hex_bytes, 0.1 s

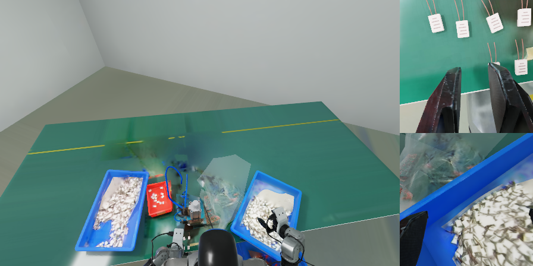R 345 897 273, -36 59 72, 92 9 38, 82. L -83 1062 168, 3 94 34, 100 -1 -5, 19. Camera 1094, 2 74 67, 100 -2 0

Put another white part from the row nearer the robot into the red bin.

8008008008008008000007EE8147FA8007F7802C4E
